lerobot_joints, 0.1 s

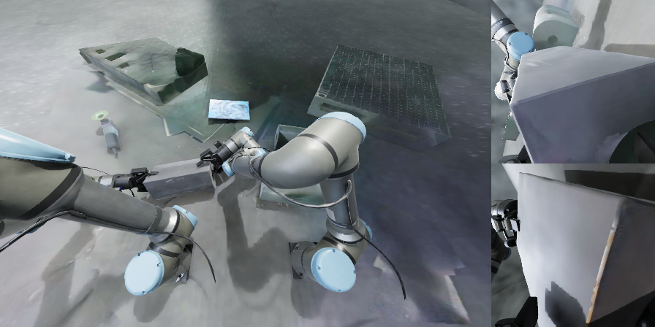R joints -50 -132 -101 -33 166 32, 397 198 128, -60 76 -27, -21 -47 -85, 88. L joints -24 -111 -117 -110 55 239, 359 416 110, 19 -93 -32, -37 23 -90, 88. Camera 92 -11 775, 47 -2 -88, -1 -100 1
{"right_j1.pos": -50.1, "right_j2.pos": -131.8, "right_j3.pos": -101.2, "right_j4.pos": -32.9, "right_j5.pos": 165.8, "right_j6.pos": 32.0, "right_grip.pos": 100, "left_j1.pos": -23.7, "left_j2.pos": -111.3, "left_j3.pos": -116.9, "left_j4.pos": -109.9, "left_j5.pos": 55.3, "left_j6.pos": 239.0, "left_grip.pos": 100}

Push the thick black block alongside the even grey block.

{"right_j1.pos": -49.9, "right_j2.pos": -131.0, "right_j3.pos": -101.7, "right_j4.pos": -33.2, "right_j5.pos": 165.1, "right_j6.pos": 30.6, "right_grip.pos": 100, "left_j1.pos": -23.1, "left_j2.pos": -111.0, "left_j3.pos": -117.6, "left_j4.pos": -109.7, "left_j5.pos": 55.5, "left_j6.pos": 240.6, "left_grip.pos": 100}
